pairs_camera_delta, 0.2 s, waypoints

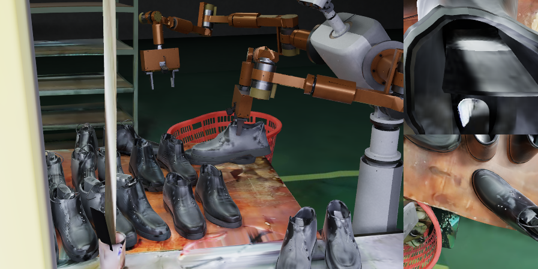R -165 -207 2218, 7 98 18, -89 14 -43, 84. L 132 -20 1967, -14 94 30, -8 -31 95, 65. Camera 847, 0 -94 -33

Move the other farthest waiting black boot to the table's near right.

R: position x=+0 y=+0 z=+0 | L: position x=+5 y=+38 z=+85 rotation rx=+0.2 ry=+0.9 rz=+0.4 grip=-40
